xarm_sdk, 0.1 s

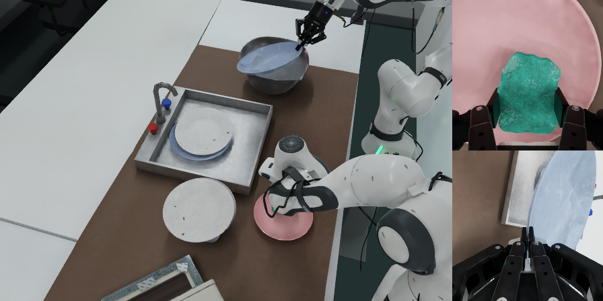R 394 -399 338, 36 48 -80, 85 19 50, 4. L 315 71 38, -5 -7 -100, 48 -88 3, 56. Camera 301 799 1192, 19 -60 -77, -96 -29 0
right.set_servo_cartesian([394.5, -399.4, 337.6, 148.1, -20.0, 114.6])
right.set_gripper_position(43)
left.set_servo_cartesian([315.2, 70.9, 38.2, 178.2, 4.5, 28.7])
left.set_gripper_position(544)

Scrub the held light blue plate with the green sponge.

right.set_servo_cartesian([400.8, -444.3, 331.9, 156.6, -16.7, 105.1])
right.set_gripper_position(0)
left.set_servo_cartesian([313.4, 97.7, 18.7, 180.3, 0.0, 29.9])
left.set_gripper_position(162)
